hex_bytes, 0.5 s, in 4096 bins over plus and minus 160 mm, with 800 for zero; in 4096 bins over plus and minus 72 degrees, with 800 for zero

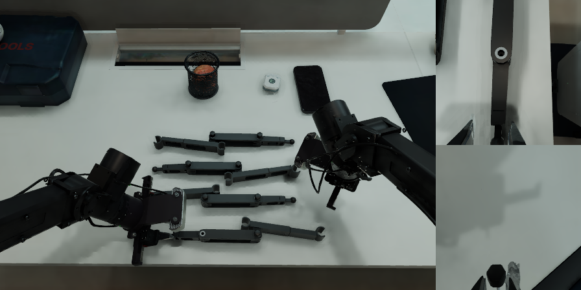R 268 644 320, 33 91 26, 44 -40 80, 12. L -107 676 212, 57 82 -1, -2 0 -100, 26. Camera 724, -1 85 52, 100 1 0

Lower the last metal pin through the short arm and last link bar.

B092C845B711B3699DFFF82180A79A7FC7FF800B28
